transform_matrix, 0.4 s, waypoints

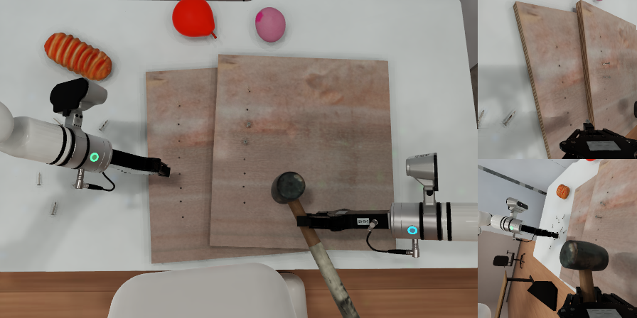R 207 -151 121, 5 89 -45, 23 -45 -87, 24. L 301 96 83, -4 -62 -78, -13 -77 62, 1. Camera 144 -11 881, 22 -3 -98, -2 -100 3
right matrix: 0.973 0.225 0.047 0.207 0.060 -0.447 0.892 -0.151 0.222 -0.866 -0.449 0.121; gripper: 0.024
left matrix: 0.991 -0.128 -0.039 0.301 -0.124 -0.771 -0.625 0.096 0.050 0.624 -0.780 0.083; gripper: 0.001

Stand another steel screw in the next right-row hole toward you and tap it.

right matrix: 0.974 0.219 0.056 0.207 0.050 -0.448 0.893 -0.151 0.221 -0.867 -0.447 0.121; gripper: 0.000
left matrix: 0.610 -0.787 0.086 0.310 -0.461 -0.442 -0.769 0.012 0.644 0.430 -0.633 0.079; gripper: 0.000
